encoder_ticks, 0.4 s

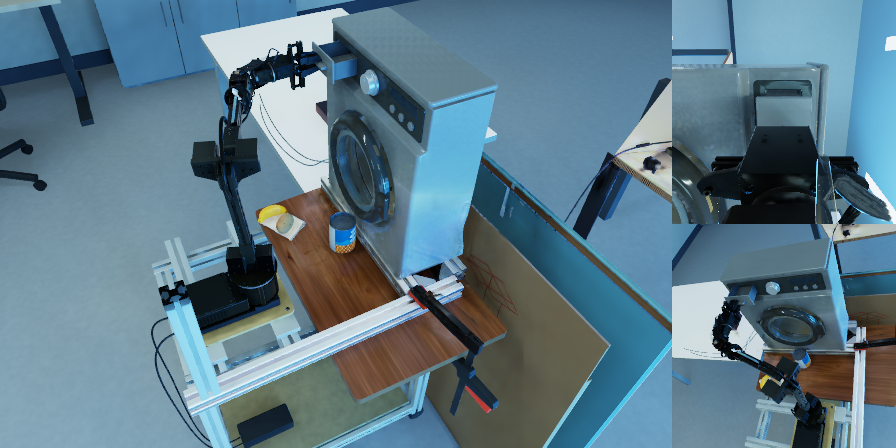R joints 70 -11 15 -90 66 4, 246 236 432, 100 5 1, -1 0 100, 7. Camera -124 -689 934, 29 65 -70, 91 -42 -1
2843,1926,2215,1024,2801,2091,7

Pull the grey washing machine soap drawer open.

2862,1924,2212,1037,2828,2083,0
